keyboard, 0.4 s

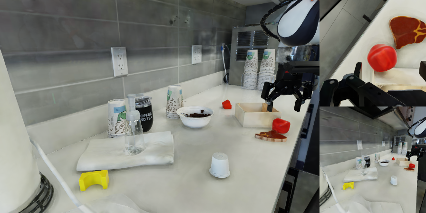R 424 232 607, -1 100 -1, -100 -1 6, 89. Camera 314, -1 31 95, 100 4 0

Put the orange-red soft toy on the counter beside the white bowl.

> r1
